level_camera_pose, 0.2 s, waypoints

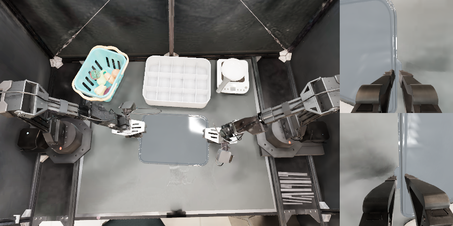R 171 1042 259, -34 94 1, -94 -34 5, 20. L -140 1038 278, 35 94 -2, -94 35 5, 16. Camera 1069, 0 94 35, 100 0 0
R543761315466594501406466505020 L465760319535594498406535505016

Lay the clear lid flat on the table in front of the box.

R542764315466594503406466507011 L466763319535594498406535506003
